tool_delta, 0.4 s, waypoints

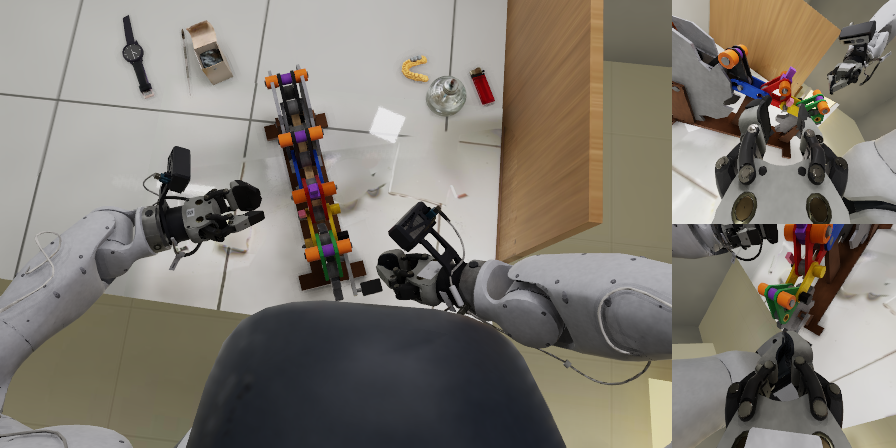R 70 804 102, -76 61 23, 59 48 65, 0. L -130 827 209, 97 -2 24, 20 -50 -84, 33. Camera 1030, 0 98 21, 100 0 0

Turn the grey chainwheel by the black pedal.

R466528511509510554500 L500500500500500500501
